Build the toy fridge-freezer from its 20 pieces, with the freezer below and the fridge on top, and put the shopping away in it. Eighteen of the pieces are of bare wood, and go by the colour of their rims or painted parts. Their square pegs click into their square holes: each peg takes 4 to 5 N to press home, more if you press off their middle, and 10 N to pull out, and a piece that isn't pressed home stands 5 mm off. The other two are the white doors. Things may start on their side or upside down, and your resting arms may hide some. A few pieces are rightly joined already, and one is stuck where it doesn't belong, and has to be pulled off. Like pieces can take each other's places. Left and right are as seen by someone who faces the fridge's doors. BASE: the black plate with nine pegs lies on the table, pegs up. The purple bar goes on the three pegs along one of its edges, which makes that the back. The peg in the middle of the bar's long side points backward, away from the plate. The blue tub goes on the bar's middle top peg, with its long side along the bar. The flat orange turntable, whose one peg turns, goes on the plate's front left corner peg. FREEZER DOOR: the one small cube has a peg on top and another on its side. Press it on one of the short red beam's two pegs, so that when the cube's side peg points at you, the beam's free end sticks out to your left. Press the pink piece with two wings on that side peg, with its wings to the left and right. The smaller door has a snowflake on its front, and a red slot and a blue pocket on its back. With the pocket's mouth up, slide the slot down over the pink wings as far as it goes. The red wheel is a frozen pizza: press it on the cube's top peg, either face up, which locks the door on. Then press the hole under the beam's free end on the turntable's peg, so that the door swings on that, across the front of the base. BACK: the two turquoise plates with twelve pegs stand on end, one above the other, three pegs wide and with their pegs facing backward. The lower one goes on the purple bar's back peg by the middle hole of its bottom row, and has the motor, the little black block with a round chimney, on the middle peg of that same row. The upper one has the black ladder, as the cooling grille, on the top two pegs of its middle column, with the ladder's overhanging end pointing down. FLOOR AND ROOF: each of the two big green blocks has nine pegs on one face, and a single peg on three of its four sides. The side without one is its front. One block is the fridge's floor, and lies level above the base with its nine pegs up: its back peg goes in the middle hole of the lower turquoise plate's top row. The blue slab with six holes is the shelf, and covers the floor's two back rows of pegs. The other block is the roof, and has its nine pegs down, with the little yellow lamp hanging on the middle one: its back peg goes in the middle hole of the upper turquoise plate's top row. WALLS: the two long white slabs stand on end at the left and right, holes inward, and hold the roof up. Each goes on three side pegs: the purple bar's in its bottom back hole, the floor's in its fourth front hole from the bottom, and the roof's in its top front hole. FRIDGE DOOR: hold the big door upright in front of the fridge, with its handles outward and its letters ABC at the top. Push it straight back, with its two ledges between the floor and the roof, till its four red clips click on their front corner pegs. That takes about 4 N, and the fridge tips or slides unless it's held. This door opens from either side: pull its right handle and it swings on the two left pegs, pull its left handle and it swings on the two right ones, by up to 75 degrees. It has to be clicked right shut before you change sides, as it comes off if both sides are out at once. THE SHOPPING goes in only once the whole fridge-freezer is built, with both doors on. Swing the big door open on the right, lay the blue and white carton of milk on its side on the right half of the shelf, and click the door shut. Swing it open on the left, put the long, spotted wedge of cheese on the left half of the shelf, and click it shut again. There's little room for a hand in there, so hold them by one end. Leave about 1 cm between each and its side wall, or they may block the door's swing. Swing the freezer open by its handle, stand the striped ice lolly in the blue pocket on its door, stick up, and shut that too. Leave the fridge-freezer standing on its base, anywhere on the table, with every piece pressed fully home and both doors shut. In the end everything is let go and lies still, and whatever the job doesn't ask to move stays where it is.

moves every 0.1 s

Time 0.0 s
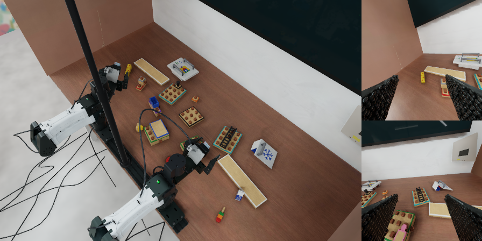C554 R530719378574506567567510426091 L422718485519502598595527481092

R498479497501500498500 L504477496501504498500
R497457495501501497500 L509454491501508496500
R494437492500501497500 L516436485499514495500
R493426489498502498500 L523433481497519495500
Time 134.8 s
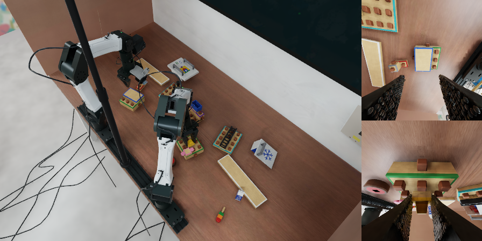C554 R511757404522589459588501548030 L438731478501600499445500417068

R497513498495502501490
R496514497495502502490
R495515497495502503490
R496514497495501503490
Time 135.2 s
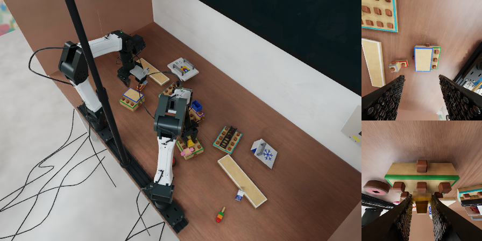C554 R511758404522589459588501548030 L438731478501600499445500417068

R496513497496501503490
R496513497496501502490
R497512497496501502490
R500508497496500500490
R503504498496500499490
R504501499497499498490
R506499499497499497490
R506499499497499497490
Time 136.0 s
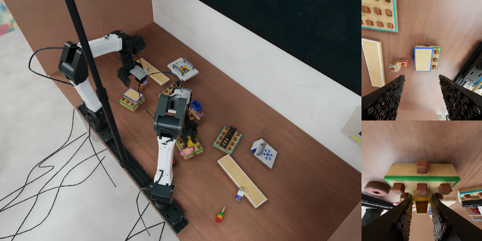C554 R511758404521588458588501547030 L438731478501600499445500417068

R506499499497499497490
R506500500497499497490
R506500500497499497490
R506500500497499498490
R505500500497499498490
R505500500497499498490
R505500500497499498490
R506500500497499498490
R506500500497499498490
R505501500498499498490
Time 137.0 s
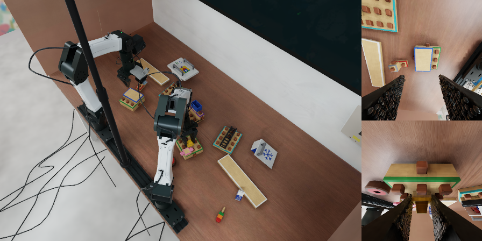C554 R511758404521588458588501547030 L438731478501600499445500417068

R505501500498499498490
R505501499498499498490
R505501499498499498490
R505501499498499498490
R505501499498499498490
R505501499498499498490
R505501499498499498490
R505500500498499498490
R505500500
R504500500
R504500500
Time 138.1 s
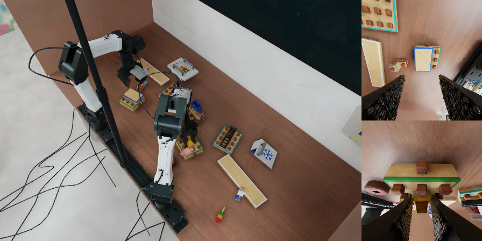C554 R511758404522588457588501548030 L438731478501600499445500417068

R504500500
R503500500
R502500500
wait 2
R502499500500501499514
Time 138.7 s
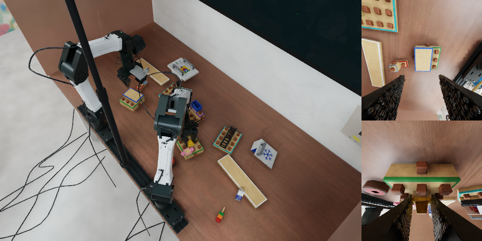C554 R511758404523587457588501548031 L438731478501600499445500417068

R503499499
R502499500
R501499500500500500493
R501499500500500500493
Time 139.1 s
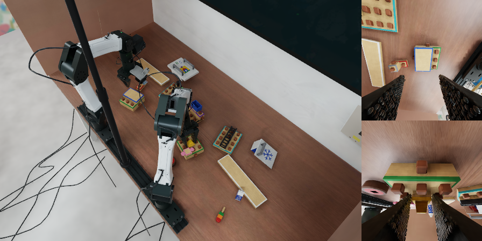C554 R512758404523587457588500548037 L438731478501600499445500417068

R501499500500501500495
hold
hold
hold
R498489504502500501500 L501500499
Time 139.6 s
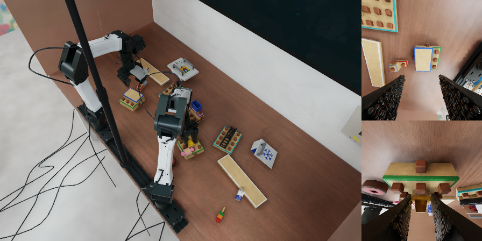C554 R512758404524587457588500548034 L438731478501600499445500417068

R497477509503500500500 L502500499500501500500
R498471510505502500500 L502500499
R499469508507503499500
R501472497511509497500
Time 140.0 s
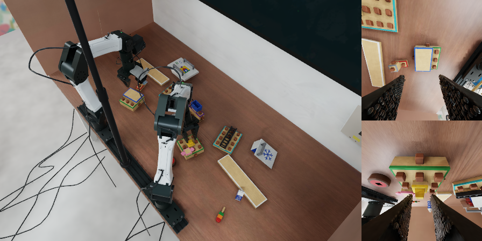C554 R512751405524587456588500548034 L438731478501600499445500417068

R504473489516513496500
R506475483519517495500
R508480479519519496500
R505486481516518497500 L510504488499502500505
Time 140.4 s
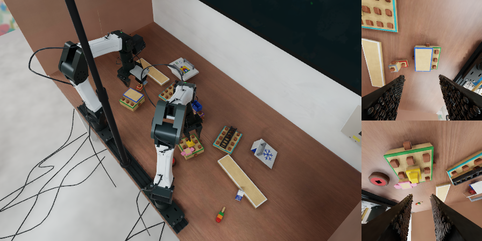C554 R516743401524592469593487534034 L438731478501600499444500417069

R502489483514516498500 L519507477498504499505
R501491485513514499500 L524510467496505499500
R499494488510511500500 L516509475496502499500
R499494488511511500500 L518509475496501498506
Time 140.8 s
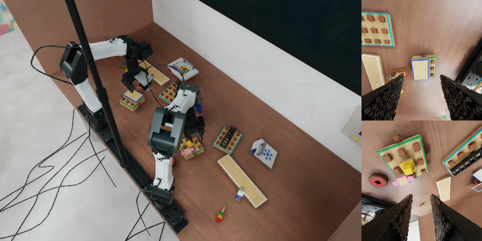C554 R518740398524594476596480520034 L445732470501600497439498421073

R500494487512511499500 L522510473496502498506
R501491485513513499500 L527511467495503499500
R502489485514513499500 L529510467495503498506
R502490486514513499500 L531508468496502497506
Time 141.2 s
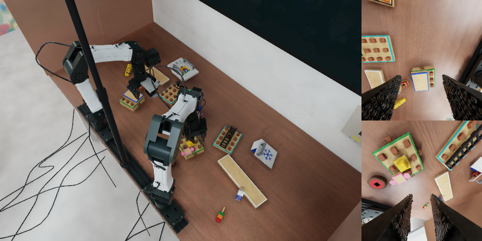C554 R521736394526595485597475507034 L454735461502600495433498426081

R501492486514513499500 L532505468497502496500
R499496490510510500500 L522503478497500498500
R499496489510510500500 L522503478497500498506
R500496488511511500500 L528502476497502497506
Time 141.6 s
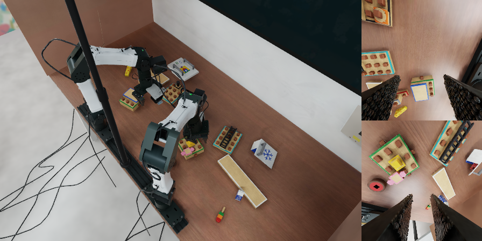C554 R522733391527596492596472495034 L461737452503600492430496429087

R501493486513512499500 L534502471497504496500
R501491487515512498500 L535502469496503496500
R501492487515512499500 L535502469496503496500
R501493487514512499500 L535502468496503496500
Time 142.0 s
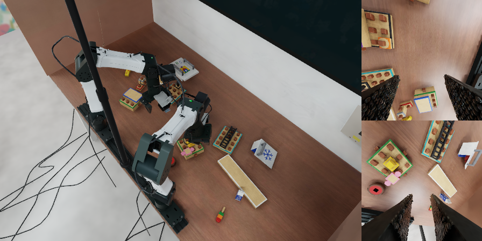C554 R525729387531595501593470480034 L472739443505599489425496434088

R501494487514513499500 L535502468496503496500
R501494487514512499500 L535502467496503496500
R501494487514512499500 L534502468496504496500
R501494488514512499500 L534502467496504496500
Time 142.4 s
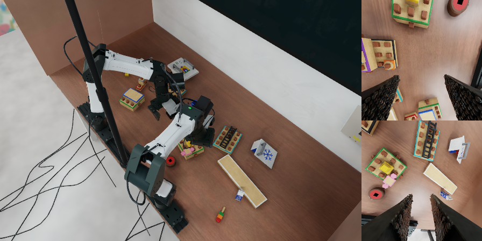C554 R528725383536593509589469465034 L482740432506599487421497439088

R501495488514512500500 L534502467496504496500
R502495489514512500500 L534502467496504496500
R502495489515512499500 L534502467495504496500
R501495490515511499500 L535502466495504497500
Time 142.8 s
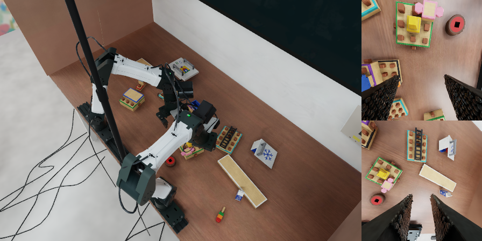C554 R530721379541590516582471450034 L493742422508598483417498444088

R501495489514511499500 L534502466495505497500
R501495490514511499500 L534503465496505497500
R501496490515511499500 L533504465496505497500
R501496490515511499500 L532504466496505497500
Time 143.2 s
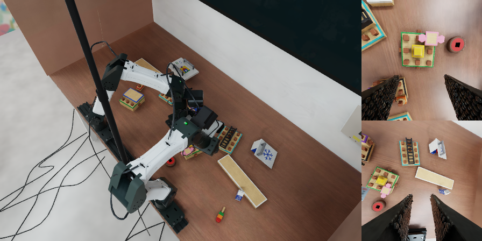C554 R533717375548585522574475437034 L503744412510597480413498450088

R503494488517512499500 L524513472496503498500
R504493489517512499500 L516519479497502499500
R501496493514509500500 L509517487
R500497494514508500500 L505509492
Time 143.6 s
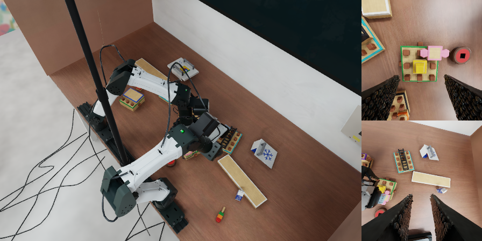C554 R536713370554580526564481425034 L508749407509597478412498453088

R501498494514509499500 L504502494
R501497493514509499500 L504500495
R498500497511506500500 L504500495
R499502498510504501500 L505498495
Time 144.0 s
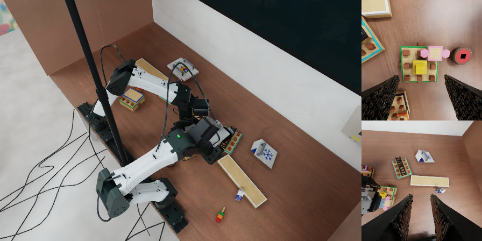C554 R537711368559575529556487418034 L508749407509597478412498452088

R500503499509504501500 L505497495498500498500
R500502498509505500500 L505496495
R500501498510505500500 L504495496
R500500497510505500500 L504494496498500498500
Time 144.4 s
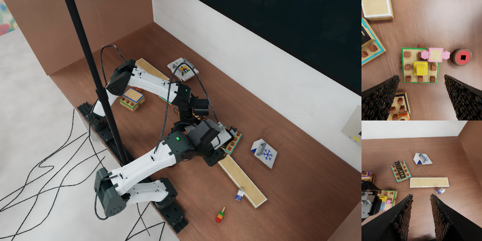C554 R539709365562572530550492414034 L509749406510597478412498452088

R500502498509504500500 L504494496
R498504501507501501500 L504495497
R496505503505500501500 L504495497
R496506504504499502500 L504495497
